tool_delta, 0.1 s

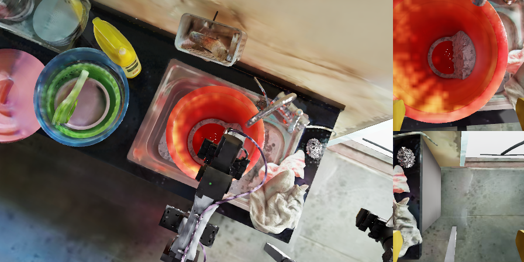R 545 1186 -95, 19 89 42, 92 -1 -39, 93. L 90 1206 104, 19 91 37, 89 0 -45, 93. Camera 1675, 0 99 14, 100 0 0

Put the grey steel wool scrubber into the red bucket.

L501523506505505492500
